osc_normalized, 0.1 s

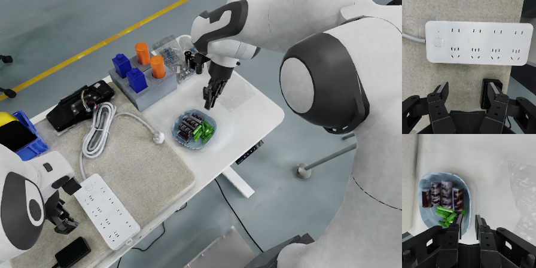R 554 -349 71, -15 40 -91, 29 -86 -42, 19. L 449 170 154, -1 -1 -100, -99 -12 1, 59. Camera 143 0 781, 40 -30 -86, -59 -80 1

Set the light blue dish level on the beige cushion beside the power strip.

[0.003, 0.006, -0.010, 0.000, 0.000, 0.000, 0.55, 0.000, 0.000, 0.000, 0.000, 0.000, 0.000, -0.39]
